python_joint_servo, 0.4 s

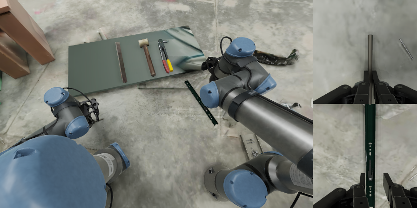R joints -68 -85 -126 -59 90 -5, 420 -271 127, 1 0 -100, 44 -90 0, 28. L joints -53 -81 -150 -39 90 105, 301 366 15, 0 0 -100, -93 -37 0, 6. Camera 75 8 754, 41 -1 -91, -1 -100 0
right.servo_j([-1.181, -1.478, -2.191, -1.038, 1.574, -0.080])
right.gripper.move(0.028)
left.servo_j([-0.919, -1.407, -2.619, -0.685, 1.568, 1.831])
left.gripper.move(0.006)

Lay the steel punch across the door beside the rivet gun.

right.servo_j([-1.182, -1.481, -2.187, -1.044, 1.576, -0.087])
right.gripper.move(0.050)
left.servo_j([-0.940, -1.275, -2.538, -0.902, 1.568, 1.796])
left.gripper.move(0.000)
